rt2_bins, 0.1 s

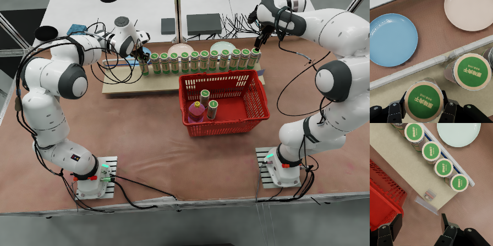R 539 -433 346, 0 0 -100, 71 -70 0, 66. L 637 246 194, 25 -7 -97, -37 -93 -3, 54. Camera -293 11 1165, 44 -1 -90, -6 -100 -2

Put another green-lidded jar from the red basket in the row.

0 128 128 128 128 128 128 67 128 128 126 129 127 128 215
